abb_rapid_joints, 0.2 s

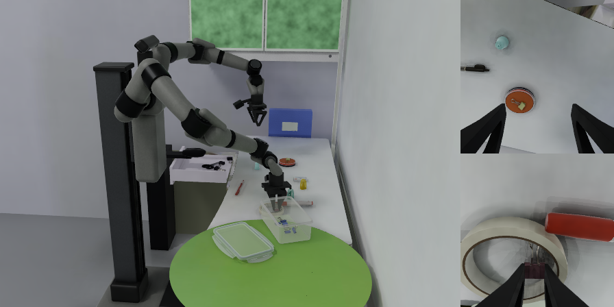R joints -53 26 -73 -76 -21 30 -64, 494 -133 10, 3 -10 -99, 97 25 1, 17. L joints -74 67 -72 -77 -38 -65 -46, 395 370 196, 1 0 -100, -33 94 0, 60. Camera 472 -1758 815, -9 94 -34, 100 9 0
T_ROB_R: MoveAbsJ [-53.4,25.7,-72.7,-76.1,-21.1,29.8,-64.2], vmax, fine, tool0;
T_ROB_R: g_MoveTo 17.3;
T_ROB_L: MoveAbsJ [-74.0,67.0,-72.4,-76.5,-38.3,-64.6,-46.2], vmax, fine, tool0;
T_ROB_L: g_MoveTo 59.7;

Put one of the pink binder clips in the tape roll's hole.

T_ROB_R: g_MoveTo 32.6;
T_ROB_L: g_MoveTo 60.3;
